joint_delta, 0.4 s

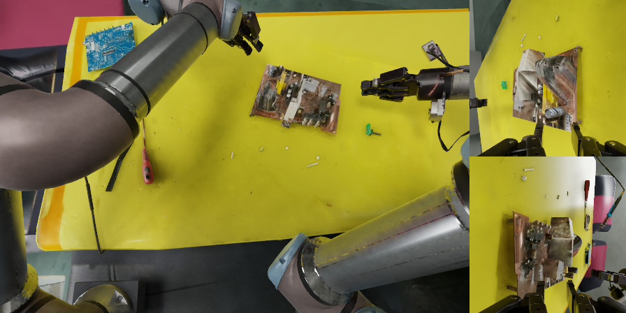R joints 42 -62 96 -79 -43 -58, 554 -412 128, 23 84 -48, 4 49 87, 29. L joints 64 -42 63 -111 -135 -1, 679 -113 135, -30 -65 -70, 29 64 -71, 35. Camera 199 -37 748, 27 -3 -96, -3 -100 2

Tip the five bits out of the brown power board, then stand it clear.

R498498501499501500501 L500500500500500500499
